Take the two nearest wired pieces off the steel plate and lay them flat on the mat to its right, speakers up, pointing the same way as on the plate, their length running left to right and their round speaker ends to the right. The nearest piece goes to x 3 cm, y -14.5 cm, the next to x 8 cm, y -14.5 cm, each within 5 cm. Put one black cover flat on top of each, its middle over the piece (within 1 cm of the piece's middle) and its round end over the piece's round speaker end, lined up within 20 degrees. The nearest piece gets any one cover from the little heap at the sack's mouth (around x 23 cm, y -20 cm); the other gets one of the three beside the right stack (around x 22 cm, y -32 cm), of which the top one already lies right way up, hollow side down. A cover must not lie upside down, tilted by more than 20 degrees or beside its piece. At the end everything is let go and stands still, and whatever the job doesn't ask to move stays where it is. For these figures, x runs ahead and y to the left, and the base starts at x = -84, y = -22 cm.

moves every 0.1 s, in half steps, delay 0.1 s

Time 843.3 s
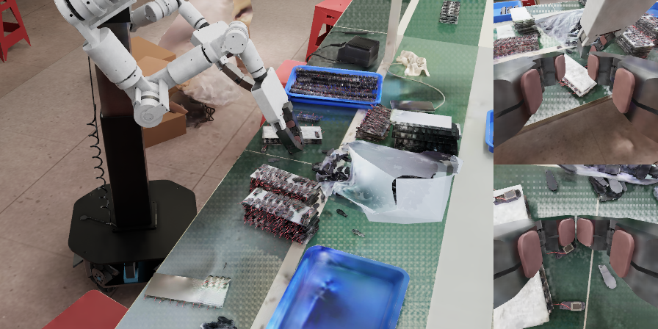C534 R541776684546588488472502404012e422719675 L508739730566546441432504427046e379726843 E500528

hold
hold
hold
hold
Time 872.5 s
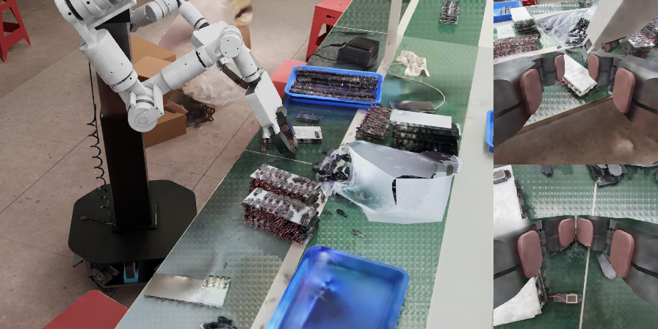C534 R536780683546588488472502404012e418721670 L508739730566546441432504427047e379726843 E500528

hold
hold
hold
hold
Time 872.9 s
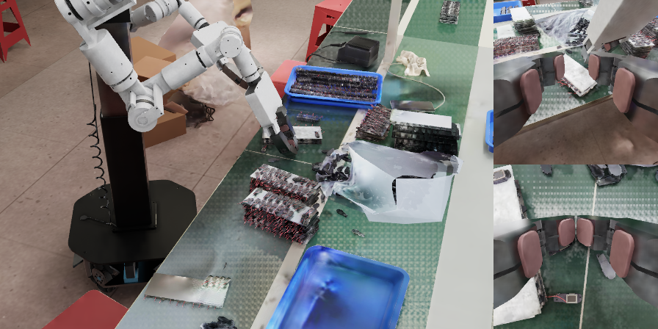C534 R536780683546588488472502404012e418721670 L508739730566546441432504427048e379726843 E500528

hold
hold
hold
hold
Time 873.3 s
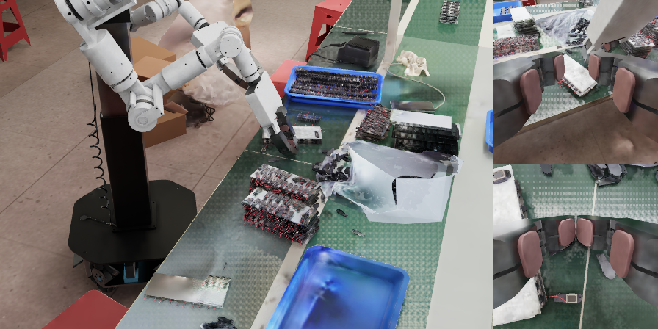C534 R536780683546588488472502404012e418721670 L508739730566546441432504427048e379726843 E500528

hold
hold
hold
hold
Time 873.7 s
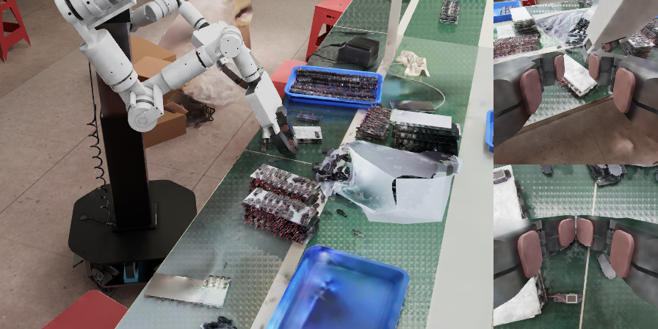C534 R536780683546588488472502404012e418721670 L508739730566546441432504427048e379726843 E500528

hold
hold
hold
hold
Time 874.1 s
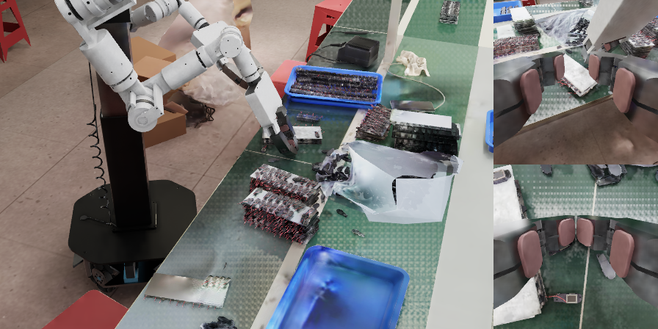C534 R536780683546588488472502404012e418721670 L508739730566546441432504427047e379726843 E500528

hold
hold
hold
hold
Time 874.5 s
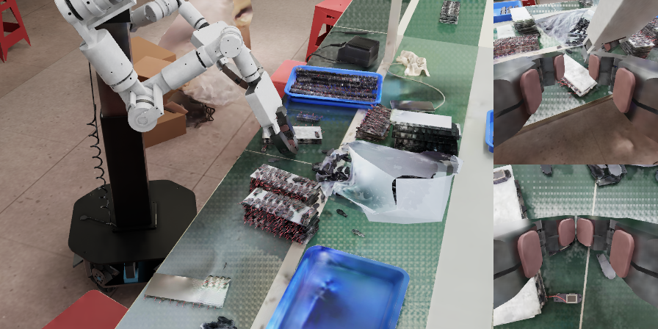C534 R536780683546588488472502404012e418721670 L508739730566546441432504427047e379726843 E500528

hold
hold
hold
hold
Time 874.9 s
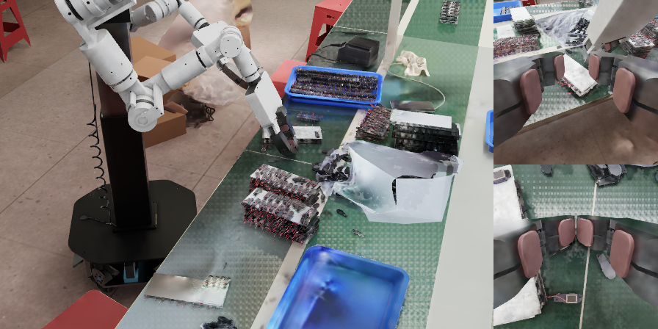C534 R536780683546588488472502404012e418721670 L508739730566546441432504427047e379726843 E500528

hold
hold
hold
hold
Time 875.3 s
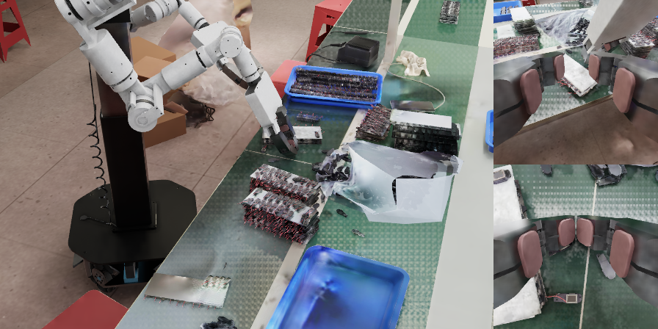C534 R536780683546588488472502404012e418721670 L508739730566546441432504427048e379726843 E500528

hold
hold
hold
hold
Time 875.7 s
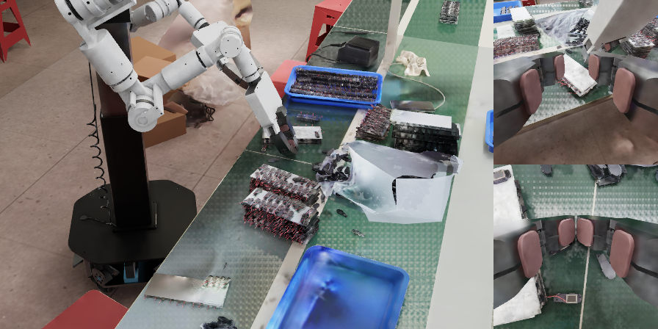C534 R536780683546588488472502404012e418721670 L508739730566546441432504427046e379726843 E500528

hold
hold
hold
hold
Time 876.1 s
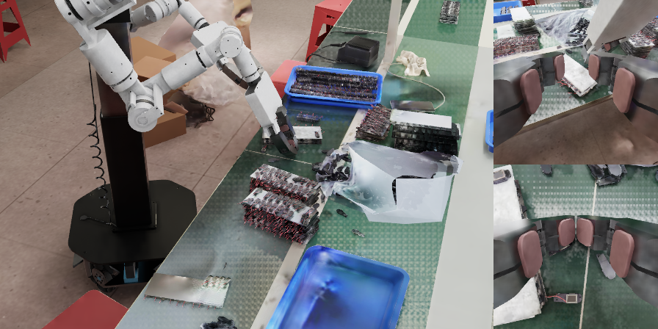C534 R536780683546588488472502404012e418721670 L508739730566546441432504427046e379726843 E500528

hold
hold
hold
hold
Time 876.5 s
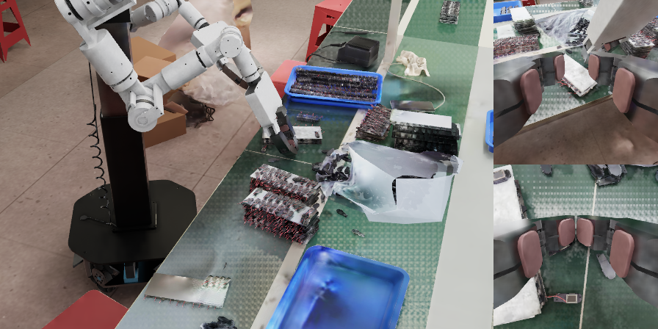C534 R536780683546588488472502404012e418721670 L508739730566546441432504427046e379726843 E500528

hold
hold
hold
hold
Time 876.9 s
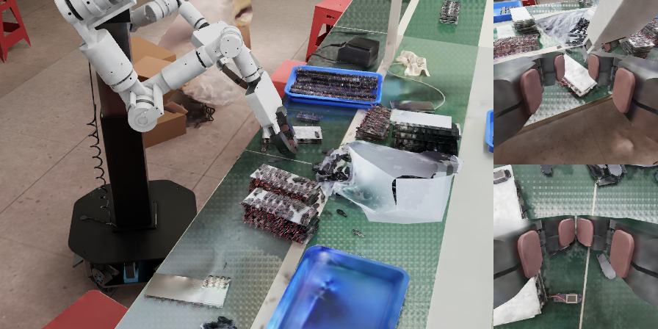C534 R536780683546588488472502404012e418721670 L508739730566546441432504427046e379726843 E500528

hold
hold
hold
hold
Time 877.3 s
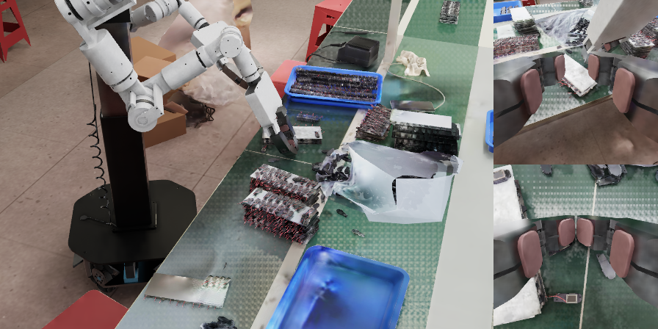C534 R536780683546588488472502404012e418721670 L508739730566546441432504427045e379726843 E500528

hold
hold
hold
hold
